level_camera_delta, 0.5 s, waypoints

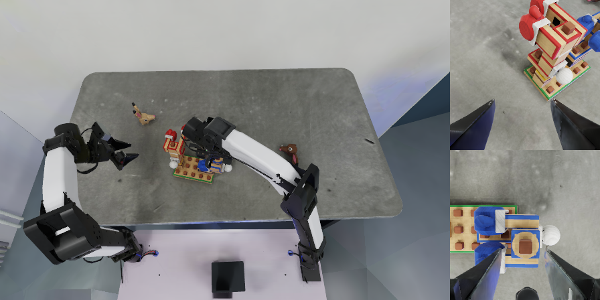R -26 747 380, 2 96 26, 97 4 -23, 41. L -312 729 394, 63 65 43, 65 -14 -75, 53. Camera 918, 0 88 48, 100 0 0

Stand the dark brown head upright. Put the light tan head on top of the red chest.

R549470501507502506499 L464505552513515495501
